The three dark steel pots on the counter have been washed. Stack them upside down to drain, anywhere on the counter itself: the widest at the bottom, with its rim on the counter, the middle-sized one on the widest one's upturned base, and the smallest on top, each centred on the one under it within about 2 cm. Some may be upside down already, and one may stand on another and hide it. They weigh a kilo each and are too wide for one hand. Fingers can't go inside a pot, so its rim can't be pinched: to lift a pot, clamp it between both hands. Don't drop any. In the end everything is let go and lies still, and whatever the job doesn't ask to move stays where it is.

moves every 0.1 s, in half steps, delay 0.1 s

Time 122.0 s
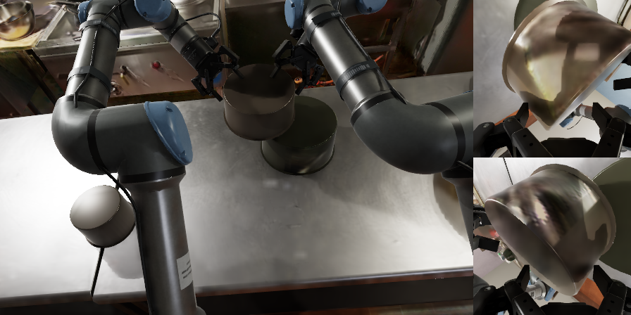C552 R518638420439564453575566493088 L485637419564559451574435517088

R498492500 L516496500
R498496500 L514496500
R498496500 L514496500
R498496498 L516496502
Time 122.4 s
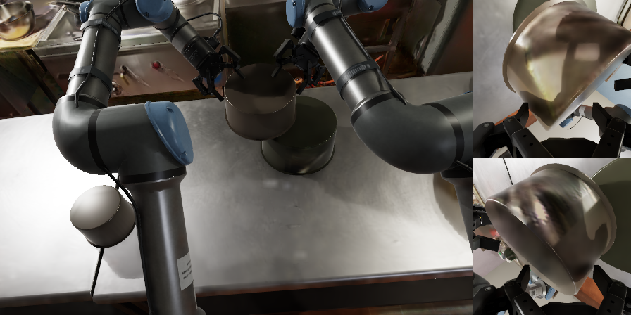C552 R519638420439564453575566493088 L486637419564559451574435517088

R498496498 L516498502
R498496498 L514498502
R496494499 L512496500
R494494497 L510496499
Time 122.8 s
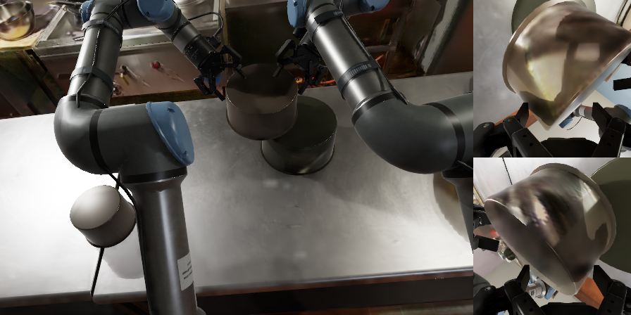C552 R520638420439564453575566492088 L487637420564559451574435517088

R492494499 L510496499
R492496499 L510498499
R492492499 L508498499
R492494499 L508498499
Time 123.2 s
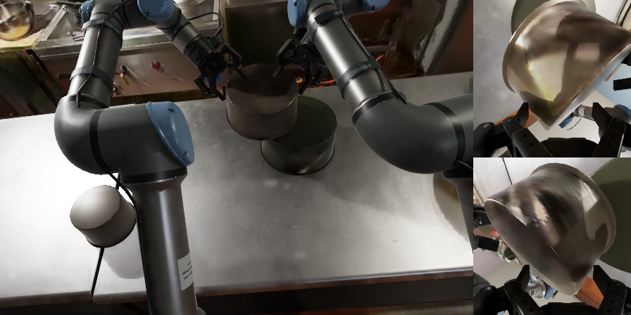C552 R520638420439564453575566492088 L487637420564559451574435517088

R492494499 L508496499
R492494499 L508494499
R492494499 L508494499
R492496499 L508496499
R492496499 L508496499
R492496499 L508496499
R492496499 L508494499
R492496499 L508494499
R498496498 L516494500498500500500
R506494499500502502500 L524494501
R512494498 L530494500
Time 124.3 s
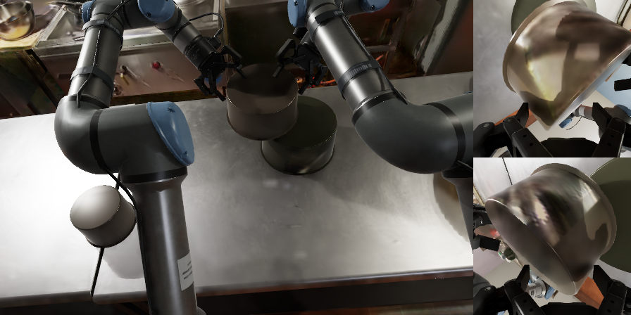C552 R521638420439564453575566492088 L488638419564559450574435518088

R514490498 L532496501
R514490498500500502500 L530496500
R514492498 L532496503498502498500
R512492500 L530498502
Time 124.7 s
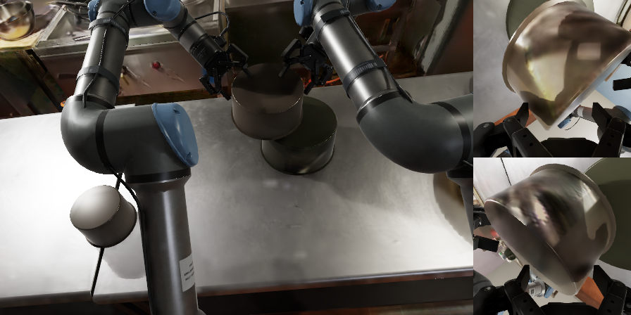C552 R524638420439564453575566491088 L491637420563559450574435518088

R512496500498502502500 L530498502
R512496500 L531498498
R514498500 L532498501
R512498500 L530498500
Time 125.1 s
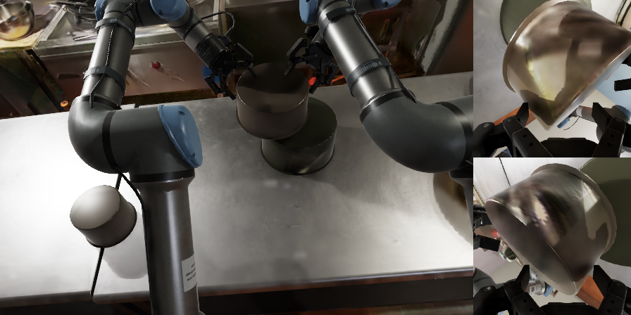C552 R528638420438563453575566490088 L495637420563558449574435518088

R512498500 L530498502
R512498500 L530498500
R514498500 L532500503
R514498500 L532500501498500498500
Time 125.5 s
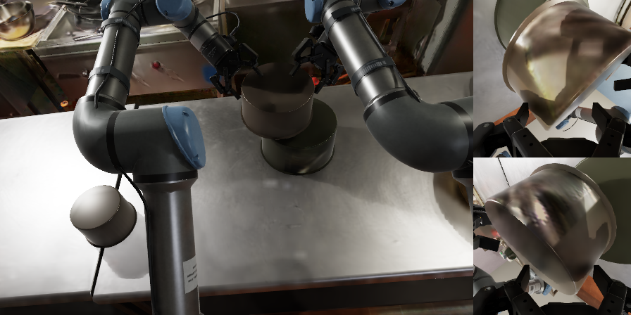C552 R532638420438563453575566490088 L499638420563558449574435518088

R514498500 L530500500
R512500500498502502500 L530500500
R512500500 L530500500
R512502498 L530500500
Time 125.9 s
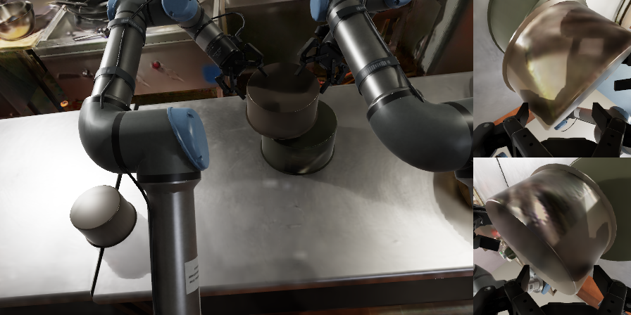C552 R536638420438563453575566490088 L503638420563558448574435518088

R512502498 L530500500500502500500
R512502498 L530502500
R514498500 L530504500
R512500500 L531504498
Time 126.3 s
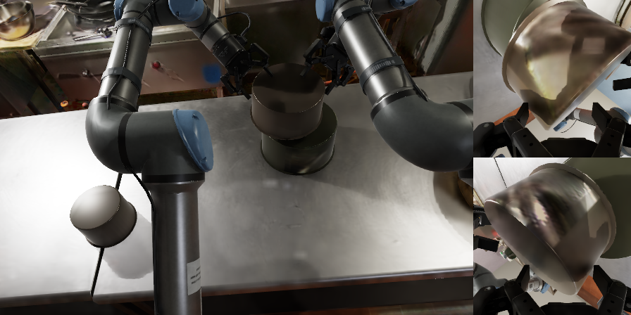C552 R539640420438563453575566489088 L506639420562558448574435517088

R514502500 L530504500
R512504500 L528506500
R512506500 L528504500
R510508499 L528506500
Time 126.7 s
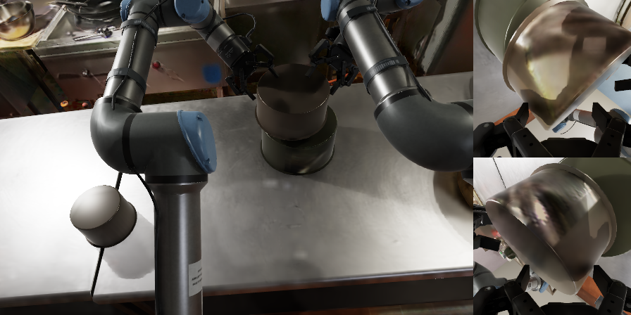C552 R543640420438563453575566489088 L510640420562558448575436517088

R510508499 L528508500
R510508499 L528510500
R510510501 L528512500
R508512501 L524512499
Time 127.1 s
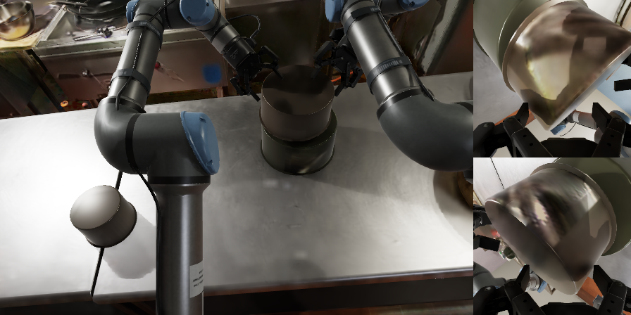C552 R546642420438563453575566489088 L513642420562558448575436517088

R504512501 L522512499
R500510500 L518510499
R500510500 L516510498
R498508500 L514508500
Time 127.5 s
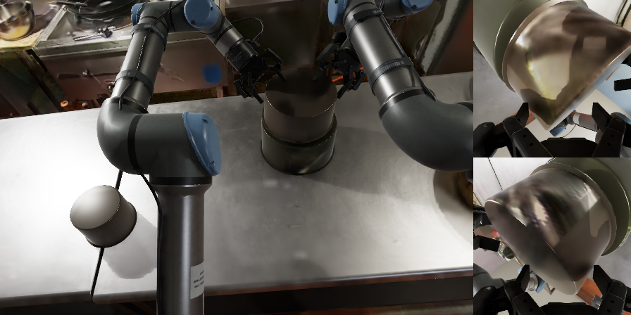C552 R548645420438563453575566489088 L515644420562558448575436517088

R496506499 L514506500
R494504499 L512504500
R494500499 L510504499
R494498499 L510504497
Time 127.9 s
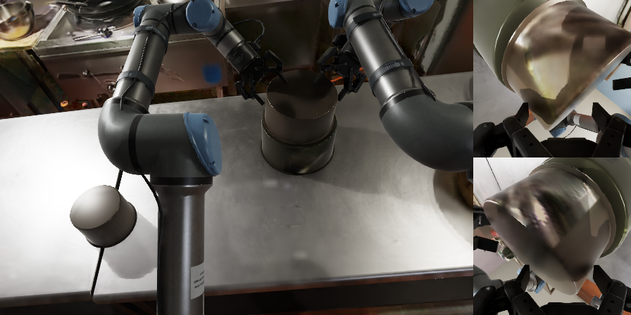C552 R549647420438562453575566489088 L516646421562558448575436517088

R492496499 L510502497
R492496501 L510500499
R492496501 L510498501
R492498503 L510498501
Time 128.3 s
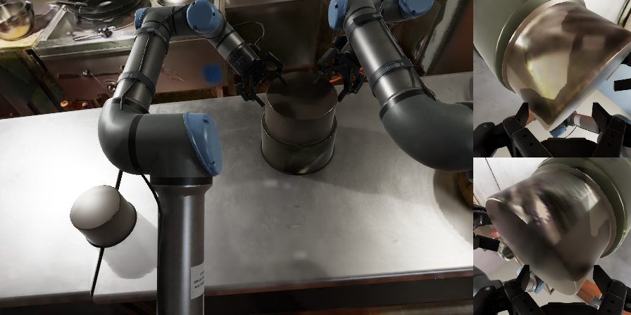C552 R549648420438562453575566489088 L516647421562558448574436517088

R492502503 L510502501
R492502503 L510502501
R493502505 L510504503
R493502505 L508504503
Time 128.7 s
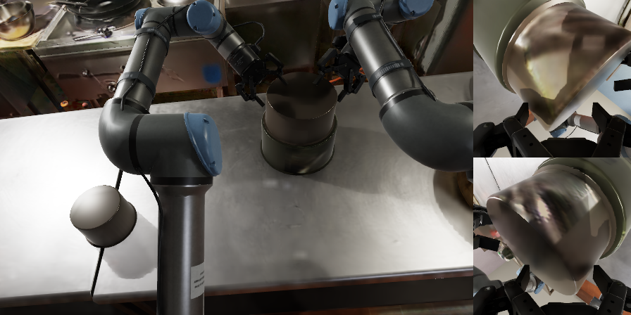C552 R549648420438563453575566489088 L516648421562558448574436517088

R493504503 L508504503
R494504501 L508502503
R494504501 L508504503
R500500500 L500500500
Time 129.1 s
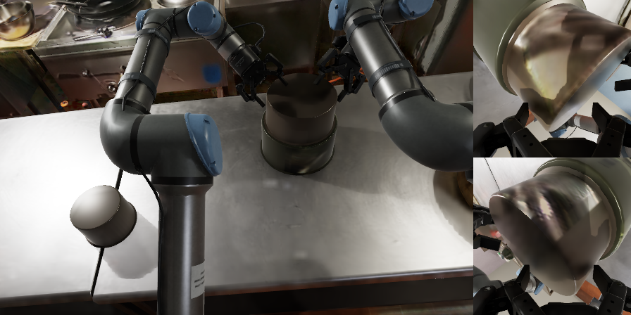C552 R549649421438563453575566489088 L516648422563558448574435517088

R500500500500500500500 L500500500
R497490495 L503490496
R495490495 L502488498
R497488495 L503492496
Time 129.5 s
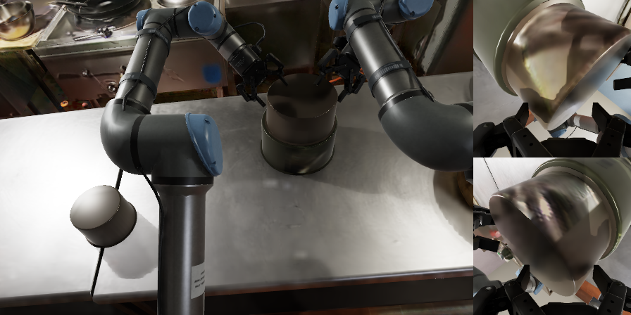C552 R550649421438563453575565489088 L517648421563558448574435517088

R498494498 L500494498
R498494498 L500496500
R498494500
R498494500
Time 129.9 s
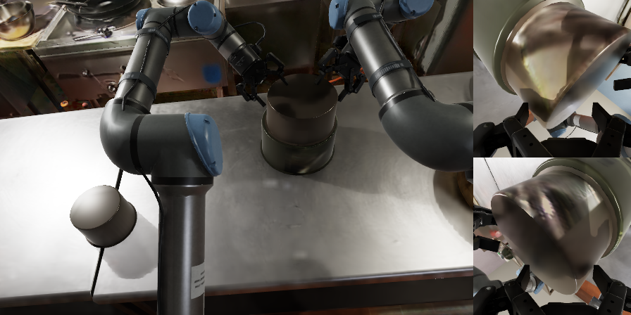C552 R549648421438563453575565489088 L517648421563558448574435517088

R498496500
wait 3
R502496498 L498498500
R504496499 L494498499
R508496497 L492498497
R510498497 L488498496
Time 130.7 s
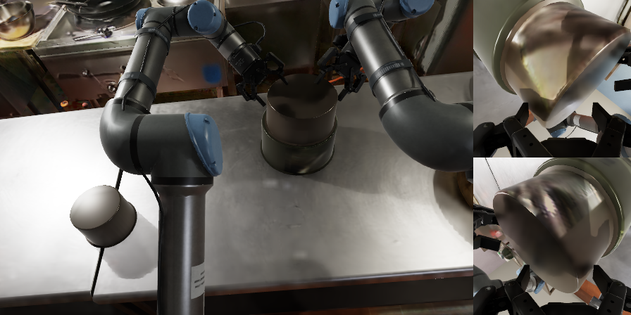C552 R549647421438563453575566489088 L516647421563558448574435517088

R512500498 L488500498
R513500496 L488500500
R510500497 L490500501
R510500497 L490498499
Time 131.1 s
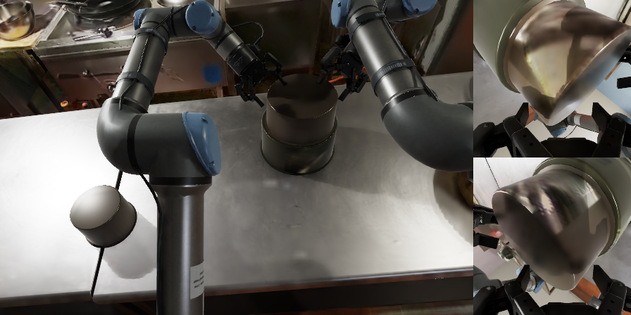C552 R551647420438563453575566489088 L515647421563557448574435517088

R508500499 L490498499
R510502497 L490498499
R508502497 L490500501
R508502497 L492500499
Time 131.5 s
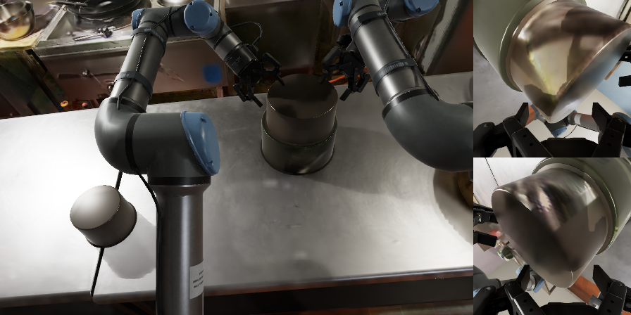C552 R552647420438563453575566489088 L514647420563557448574435517088

R508500499 L492500499
R510500499 L492498499
R510500499 L490500501
R508502499 L490500501
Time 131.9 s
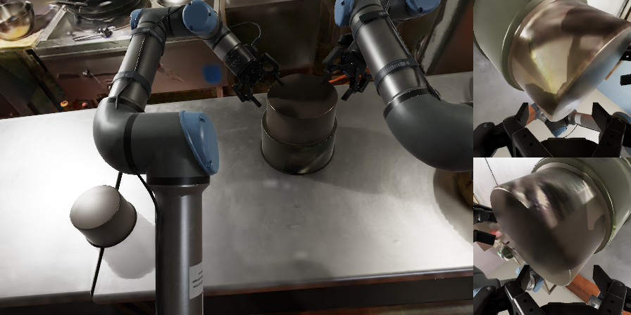C552 R553647420438563453575566489088 L513647420563557448574435517088

R508502497 L490500499
R508502497 L492498499
R508500497 L492498499
R506500499 L492500501
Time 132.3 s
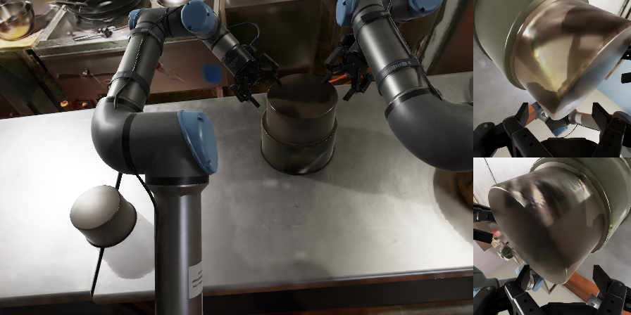C552 R554647420438563453575566489088 L512647420563557448574435517088

R504500499 L494500501
L496500501
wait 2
R505498493502502498500 L487500494
R506498485503504496500 L477498489504500503500
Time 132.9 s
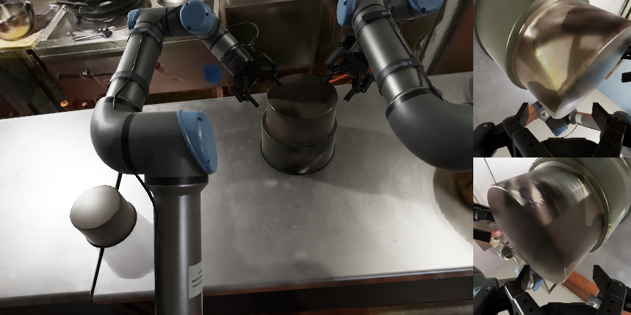C552 R555647419438563453575566489088 L511647420563558448574435517088

R507496477505506495500 L470498486
R507496477505508493500 L470496486506500503500
R508496475505508493500 L470498486
R509498477503508494500 L470498484504500501500
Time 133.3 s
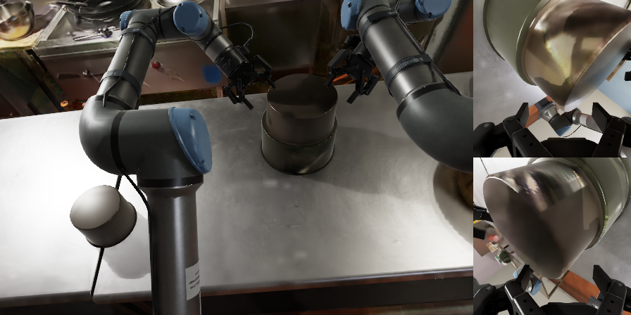C552 R556647416438566457576563488088 L506647417562560449575436516088

R507498477503506494500 L470498486504500501500
R507498483503504496500 L475498488
R501498482503504494500 L477500489504500501500
R494498483503506494500 L475502488506500501500
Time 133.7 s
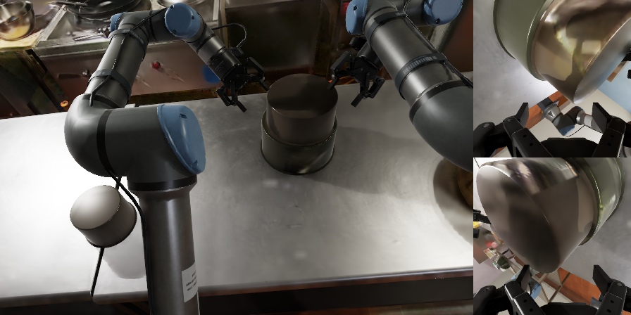C552 R557646412439569461578561486088 L502646415562561450575436515088

R491498479503508492500 L470502484506498503500
R491496479505508493500 L470500486506498503500
R491498477505508493500 L470500484504498503500
R491498477505508493500 L470500486506500501500
